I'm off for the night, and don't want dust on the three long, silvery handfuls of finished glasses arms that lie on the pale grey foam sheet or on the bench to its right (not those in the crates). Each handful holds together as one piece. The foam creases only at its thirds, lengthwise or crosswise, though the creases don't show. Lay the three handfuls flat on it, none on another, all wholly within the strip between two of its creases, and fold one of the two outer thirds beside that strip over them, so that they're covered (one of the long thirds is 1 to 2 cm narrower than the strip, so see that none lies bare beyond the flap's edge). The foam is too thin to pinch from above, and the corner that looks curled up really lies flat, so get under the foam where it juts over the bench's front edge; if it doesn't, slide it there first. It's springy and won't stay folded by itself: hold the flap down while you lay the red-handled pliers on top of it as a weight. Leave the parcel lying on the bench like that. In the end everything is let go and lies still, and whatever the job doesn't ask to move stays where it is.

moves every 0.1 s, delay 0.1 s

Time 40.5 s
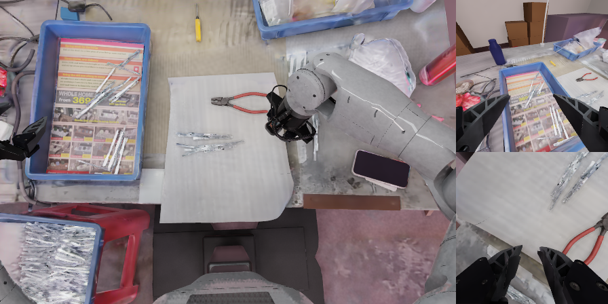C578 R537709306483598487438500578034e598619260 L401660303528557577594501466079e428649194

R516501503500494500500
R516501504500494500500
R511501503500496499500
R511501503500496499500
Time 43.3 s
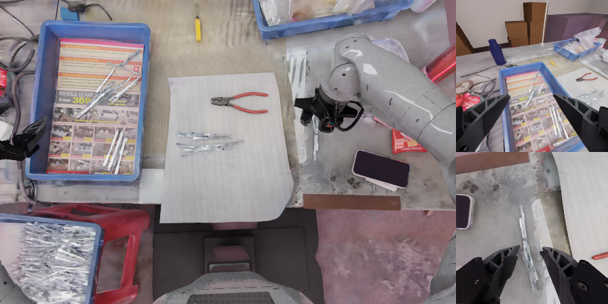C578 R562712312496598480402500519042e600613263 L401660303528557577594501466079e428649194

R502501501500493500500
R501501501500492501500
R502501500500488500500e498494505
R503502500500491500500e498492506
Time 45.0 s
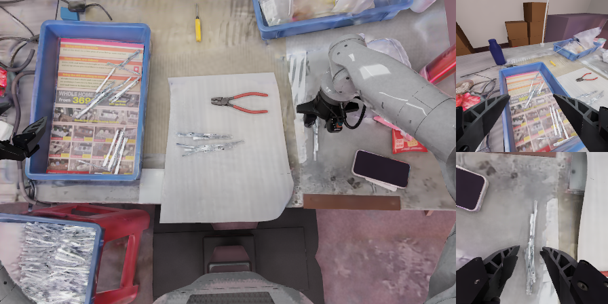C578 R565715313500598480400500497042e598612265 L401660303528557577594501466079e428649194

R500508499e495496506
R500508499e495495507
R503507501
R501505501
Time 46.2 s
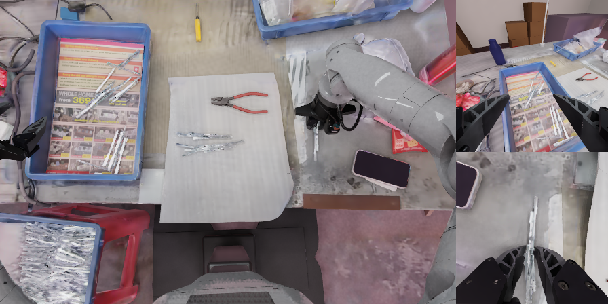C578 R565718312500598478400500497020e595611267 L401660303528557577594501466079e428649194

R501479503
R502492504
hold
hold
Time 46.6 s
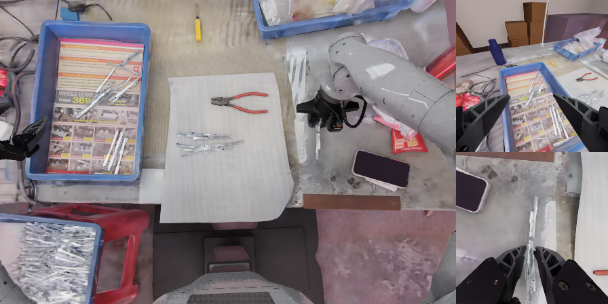C578 R564713312500598479400500497020e598608267 L401660303528557577594501466079e428649194

hold
hold
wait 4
R497500499500502500490 L504502496500501500494
R494499498500504500490 L508504492500501500493
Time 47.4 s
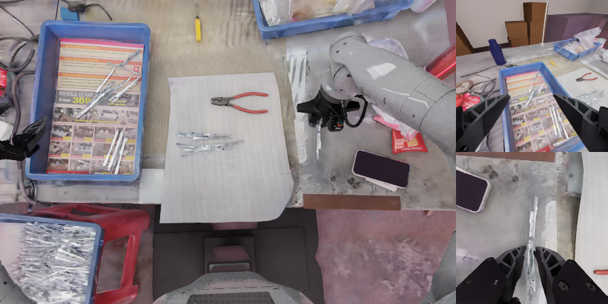C578 R565713313500598479400500498020e598607267 L401660303528557577594501465078e429649193

R493498497500504500490 L510506489500501500500
R493498497501504500490 L509506489500502500500e499493480
R493498497500504500490 L509505489e496491478
R492498497500504500490e499493504 L509508488499502501500
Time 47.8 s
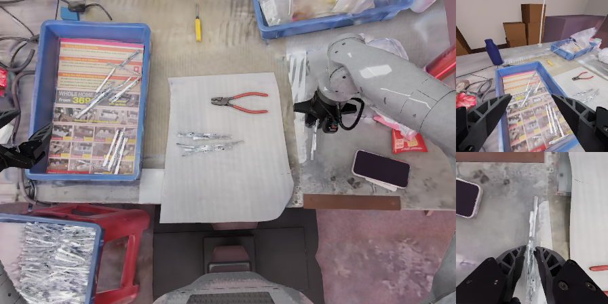C578 R562712311499598479400500505020e598607267 L405661299529556577593501464073e431648188

R495499499e498492505 L507505493
R494498498500501500490 L507504493499501499493
R492498498500503500490 L509504491500502500493e501494486
R491498497500503500490 L510506489e503493484
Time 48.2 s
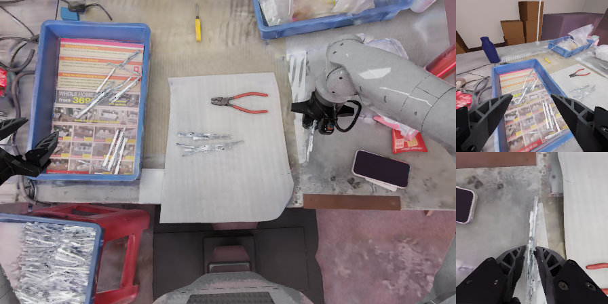C578 R560711311498598479400500510020e598605268 L408663296531557576592501462068e432647184

R491499497500503500490 L510508488
R491499497500503500490 L511507489499502499500
R491498497500503500490 L510506490
R491498498500503500490 L509505491
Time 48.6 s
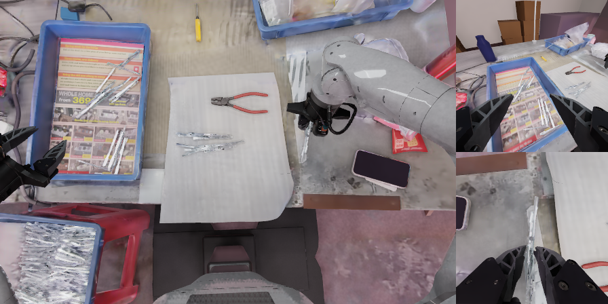C578 R557711309497598480401500515020e598605268 L411666292532557575592501460067e434645178

R491498498500503500490 L509505491500502500493
R490498498500503500490 L510506490500502500493e503493487
R489498498500503501490 L510507489e504492485
R489499498500504501490 L510508488499502500500
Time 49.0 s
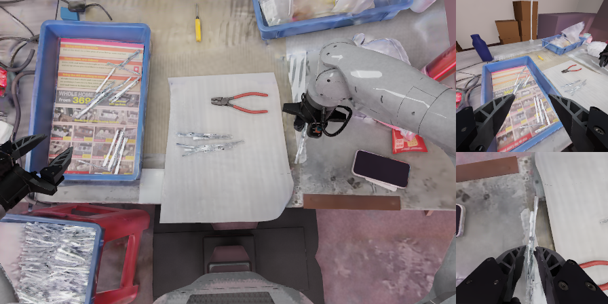C578 R554710308496598480402500520020e598605268 L415668288534557575591501458060e436644174

R490499497500504500490 L511507489
R490499496500503500490 L511506490500502500500
R491500496500502500490 L508505492
R492500496500503500490 L507505492500501500493
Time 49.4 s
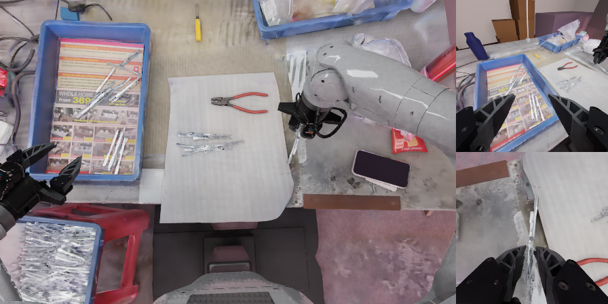C578 R551710308495598480403500526020e598605268 L419670284535557574590501456060e439642170

R490500496499504501490 L509506491500502500493
R489500495499504501490 L510507490500502500495
R490500496500504500490 L510507489
R490500495500504500490 L510507489499502500500
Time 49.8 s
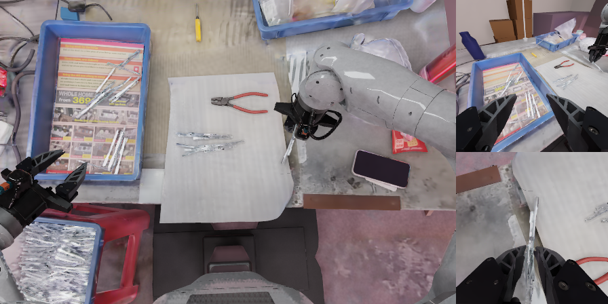C578 R548710307493598481405500532020e597605268 L422672281537557574589501454053e442640167

R490499496500503500490 L509507490e503493491
R489500495499503500490 L509506490500502500493
R489500495499504501490 L510507489500502499493
R489500495500504501490 L510507490
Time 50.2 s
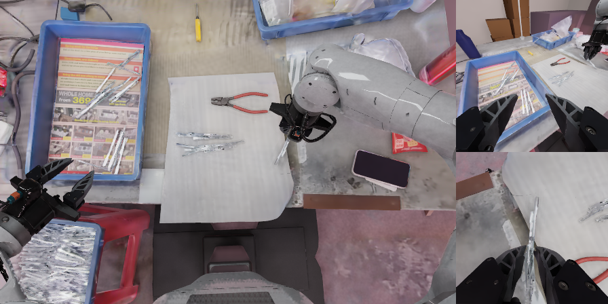C578 R545709305493598481407500538020e597605269 L425675277539557572588502452049e445638164

R490500496500505500490 L511507490499502499500
R490500495499505500490 L510507490
R491500496500503500490 L508506491500502500500
R490500496500503501490 L509506491500502500493
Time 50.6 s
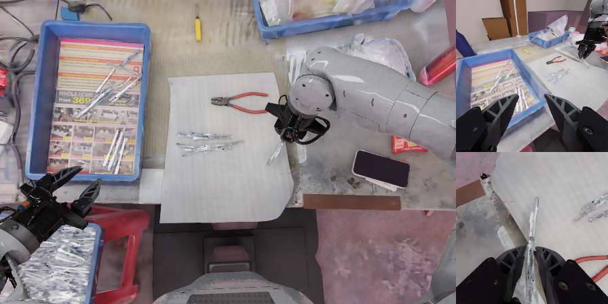C578 R542709304491598482410500544020e597606269 L429677273541557571587501450047e448636161

R490500495500504501490 L509507490500502500493
R489500495499505500490 L510508490
R489500495499505500490 L510508489499502500500
R489501496500504501490 L510507490
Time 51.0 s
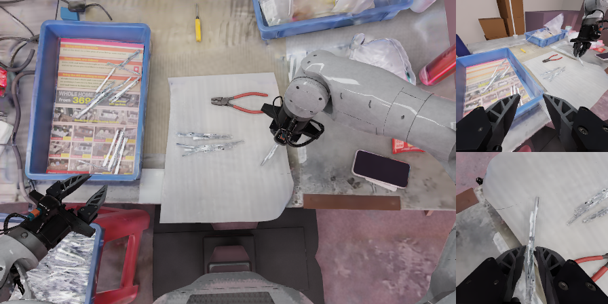C578 R539709303490598482414500550020e596607269 L433680269542557570585501448041e451634159

R492501496 L507505493
R491500495500503500490 L507505493500502499493
R489500496500505500490 L508507491500502500493
R488500494499505501490 L509509490500502500500
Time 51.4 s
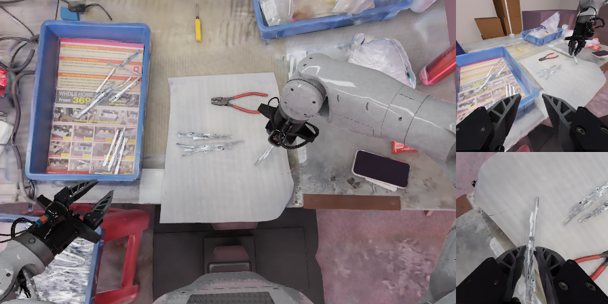C578 R536709302489598483417500555020e596607268 L436682266544557569584501446036e453633158

R489501495499505501490e499508497 L509509490
R489501495500504501490e498508498 L508508490499502499500
R488501494500505500490 L508509489499502499492e501493494
R488500495499505500490 L509509490499502500492
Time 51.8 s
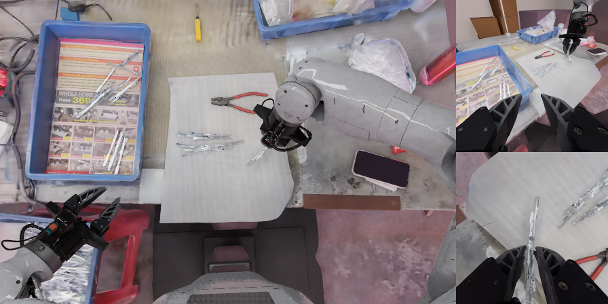C578 R533709301487598484421500562020e596609268 L439685263546557568582501443033e455631156

R488500495499505501490 L509509490499502500500
R489500495500505501490 L509508490500502500500
R490500495500504501490 L507508491
R489500495499504500490 L507509491499502499493
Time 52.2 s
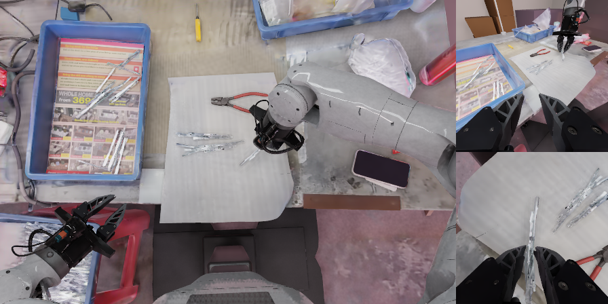C578 R529709299486598485426500568020e595610268 L442688259548557567581501441027e456629154

R488501495499505500490 L508509490499502499493
R487501494500506501490 L509510490500502500500
R488501494500506501490 L509510490500502500500
R491500495499504500490 L506507492
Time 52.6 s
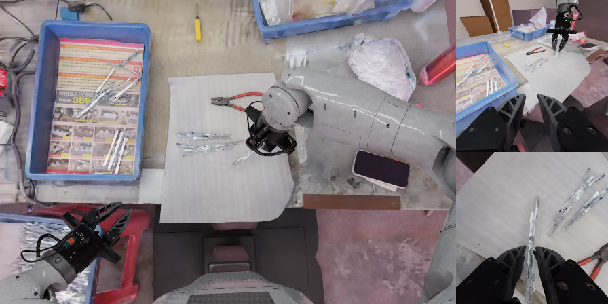C578 R525710298485598486432500574020e594612268 L446692256550557565579501438021e458627154

R491500496499504500490 L506507493499502500493
R489500495500505501490 L508509492499503500493
R487501494500506501490 L509510490
R487501494499506501490 L508510490500502499500
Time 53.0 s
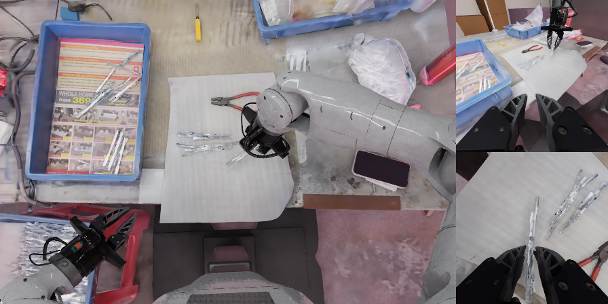C578 R522710297484598488438500579020e593613268 L448695253552557563577501436015e459627153

R486500494499506501490 L508510491500503499494
R486500494500507500490 L508511491499503500494
R486500493500507500490e496512496 L508511491499503500500
R489500494499505501490e498510496 L505507493
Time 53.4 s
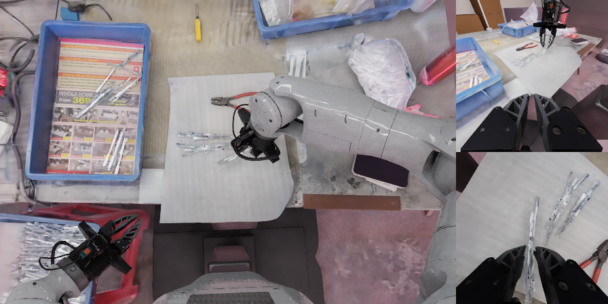C578 R518710296483598490447500585020e592615268 L452699250555557561574501433008e459626153

R487501493499506501490 L505507493500502500493
R485501494500509501490 L507509493500504500493
R485500493500508501490 L506509493499503500500
R486501493499508501490 L505508495500503500500
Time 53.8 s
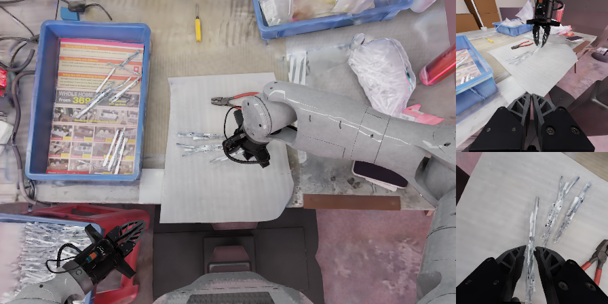C578 R514710294482598492457500590020e590618267 L454702247557557559572501430000e459626153

R484500493499509501490 L505507495500504500500
R487500493499507501490 L504506496500504500500
R486501493500508501490 L504505497500504500500
R485502494500511500490 L504506496500504500500
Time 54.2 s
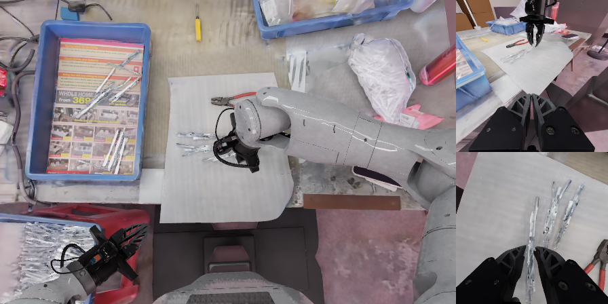C578 R510710293481598494469500595020e589621266 L455704245560557556568501427000e457627153

R487501492499507501490 L503504498500503500500
R489503494499507501490 L502504498499503500500
R490506495499511501490 L503504497500505500500
R491505495499507501490 L502503498500503499500
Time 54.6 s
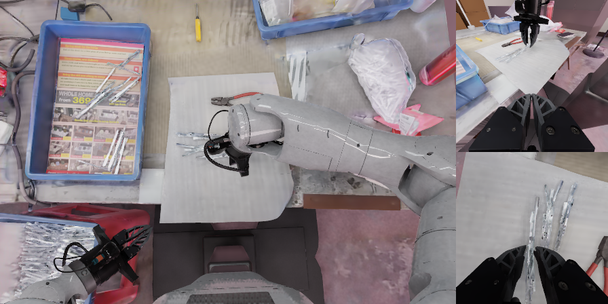C578 R506711291480598497482499598020e587625264 L456706244562557553565501424000e455627153

R494507495499505501490 L502503499500503499500e489500500
R495509498500506500490 L502503498500504500500e486499500
R496507496499504500490 L502503498500503500500
R496506496 L502503497499503500500
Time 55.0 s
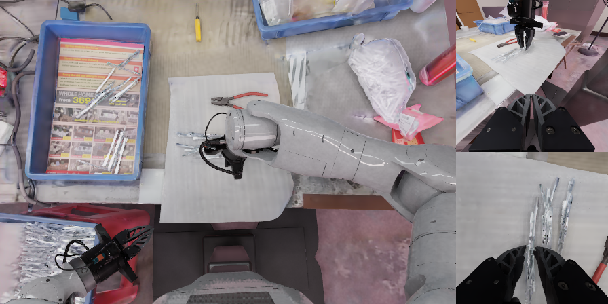C578 R504714290480598499491500600020e586629262 L457707243565557550561501421000e452628154

R497507498 L502503498500504500500
R498506498 L501502499500503500500
R498504498 L502502499500504500500
R498504499 L502503498500505500500
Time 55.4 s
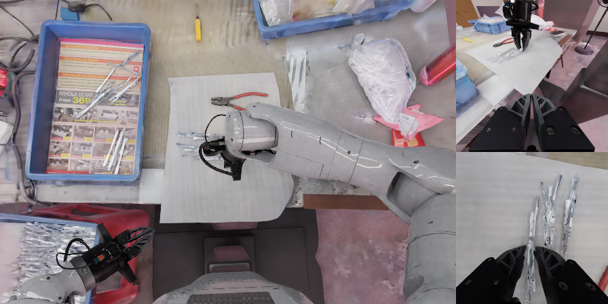C578 R504716290479598498491500600020e585630261 L458708243567557547557500418000e449628154

R498503498500499500514 L501502499500503500500e489499501
R498502498500499500510 Le492498500
R498501498500500501507 L501501498
R498500498
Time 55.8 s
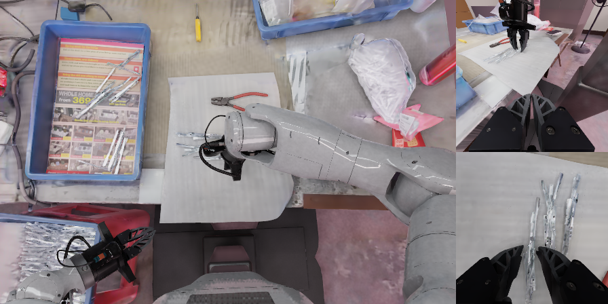C578 R504717290480598498491500600029e584630261 L458708242569557545554501416000e447628155

R499500498
hold
R499498499
R499495499
R500494499
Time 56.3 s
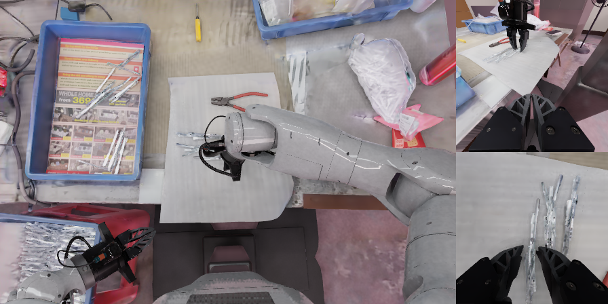C578 R503717290479598498491500600029e585630261 L458708242569557545554500416000e447628155

R500494501
R500494502
R500494502
R501494502 Le494498499
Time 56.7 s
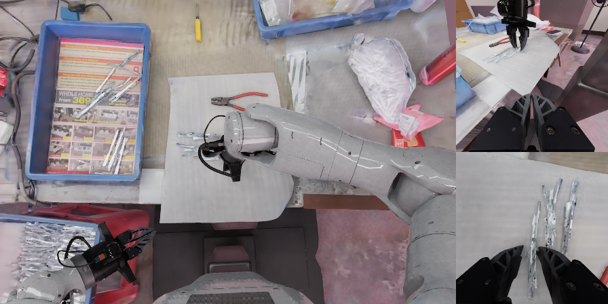C578 R503715289479598498491500600029e585630261 L458708242569557545554500416000e446628155

R501494501 Le494497499
R500494501
R500494501
R500494502
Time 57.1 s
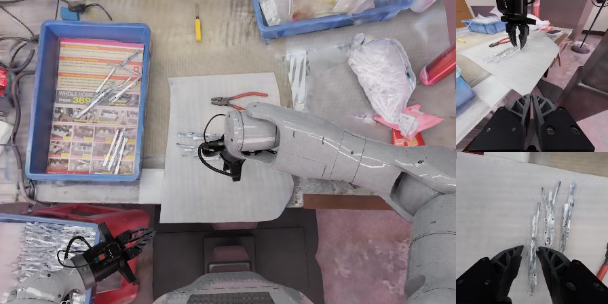C578 R503713289479598498491500600029e586629262 L458708242569557545554500416000e445627154

R500494502
R500494502
R500496501
R501498501
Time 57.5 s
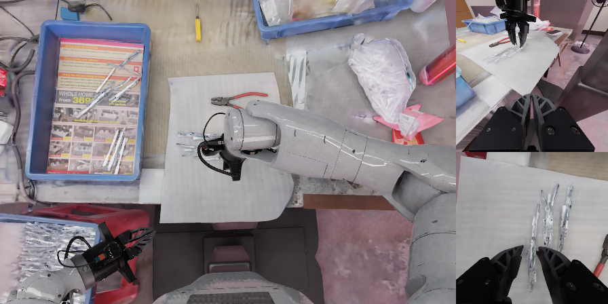C578 R503711289479598498491500600029e586628262 L458708242569557545554500416000e445627154

hold
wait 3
R501498507500500500504 L500503500
R502498513 L500506500
R502498516 L500507501
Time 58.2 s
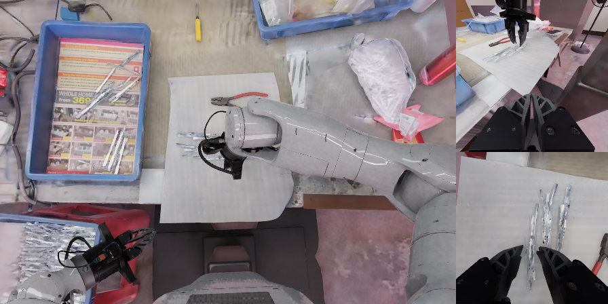C578 R504711291479598498491500600031e586628262 L458709242569557545555500416000e445628155

R501497515 L500507502
R501497514500501500500 L500506502
R501497514500501500505 L500506501
R501498514500501500505 L500506501
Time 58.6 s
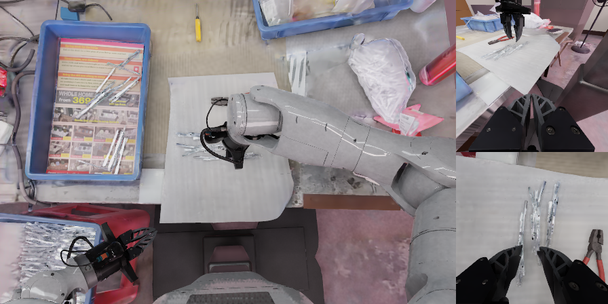C578 R505710297479598498492500600033e585626265 L458712242569557545555500416000e445629156

R501498515 L500506501
R501498515 L500506501
R501498513 L500505501
R501498513501501500505 L500505501
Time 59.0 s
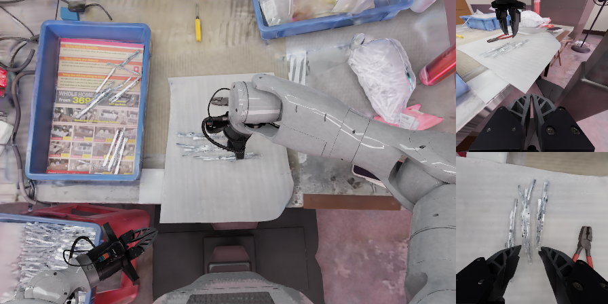C578 R506709302479598498493500600036e584625266 L458714242569557545555500416000e445630156

R501498514500501500505 L500505502
R501498515 L500505501
R501498516 L500505501
R500499510 L500504501
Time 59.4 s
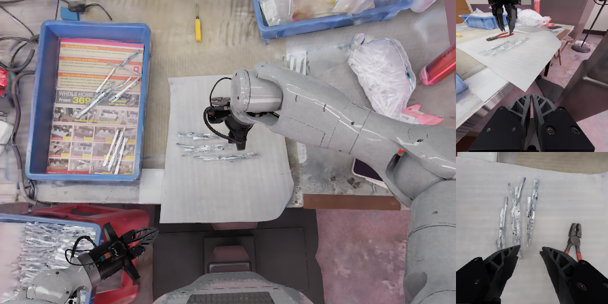C578 R506709308479598498494501600041e582623268 L458716242569557545555500416000e445631157

R500499510501501500505 L500504502
R501500512500501500505 L500504501
R501499515 L500504501
R501499514 L500504501
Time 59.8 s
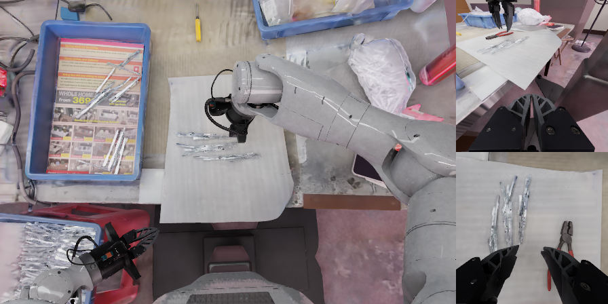C578 R507709312479598499495500600045e581623269 L458718242569557545555500416000e445632158

R501500514501501500505 L500504502
R501501514500501500505 L500505501
R501500514 L500504501
R500500510 L500503501
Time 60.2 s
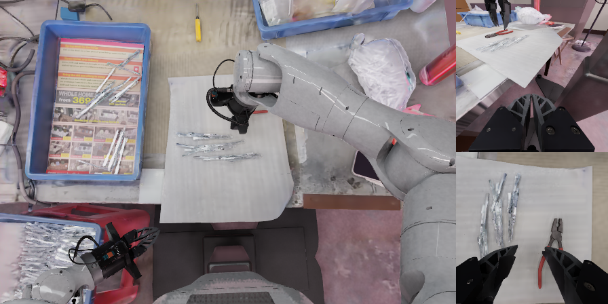C578 R508709318479598499496500600049e578622271 L458720242569557545555500416000e445633159

R500501509501501500505 L500503502
R500501509500501501505 L500503501
R500501510 L500503501
R500500508 L500502501
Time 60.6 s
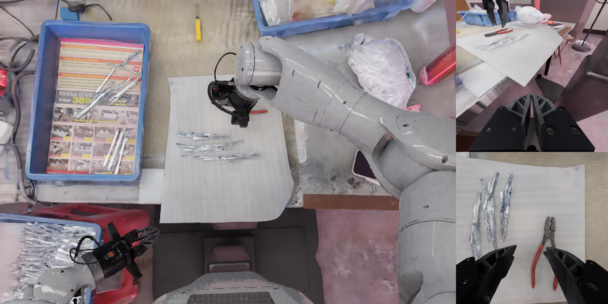C578 R509709322479598499497500600054e576621272 L458721242569557545555500416000e445633159

R500500506500501500505 L500502502
R500501506500501500505 L500502501
R500502507 L500503501
R499501505 L500502501
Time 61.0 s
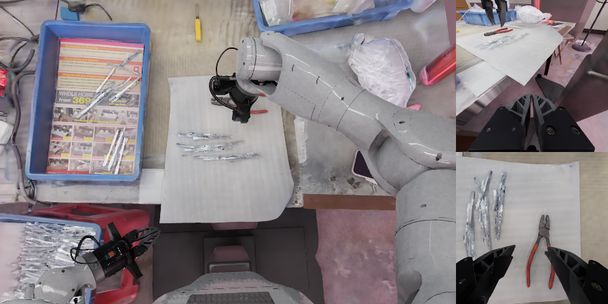C578 R509710324479598499498500600058e575621273 L458722242569557545555500416000e444634160

R499500504500501500500 L500502502
R499501504 L500502501
R499501505 L500502501
R499501504
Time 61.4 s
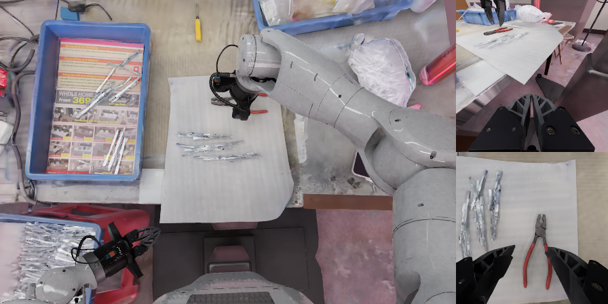C578 R509710326479598499499500600058e573621273 L458723242569557545555500416000e444634160

R499501503501501500500 L500502502
R500501504 L500503501
R500501503 L500502501
R500502503499501500500 L500502501
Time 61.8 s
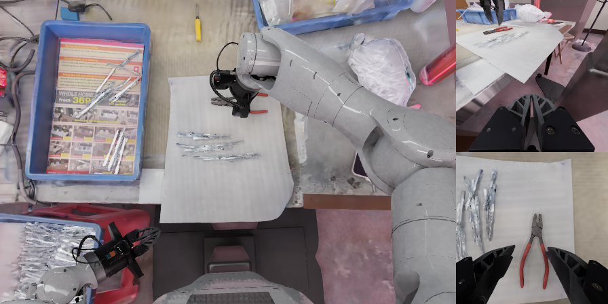C578 R510711328479598501500499600058e572621273 L458723242569557545555500416000e444634160

R499502503 L500502502
R499501503 L500502501
R499501503500501500500 L500502501
R499501503 L500502501
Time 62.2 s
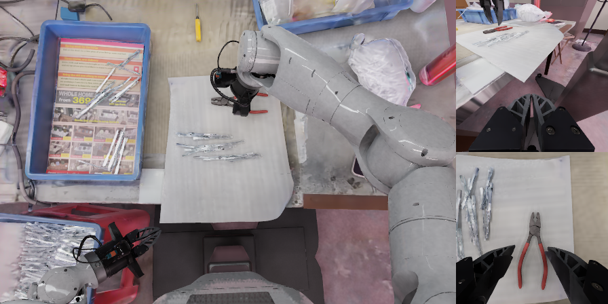C578 R510711329479598500502500600058e571621274 L458724242569557545555500416000e444635161

R499501503501501500500 L500502502
R499501504 L500503501
R499501502 L500502501
hold
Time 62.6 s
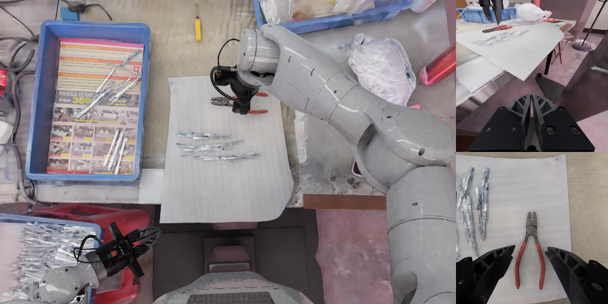C578 R510712330479598501503500600058e570621274 L458725242569557545555500416000e444635161

hold
hold
hold
hold
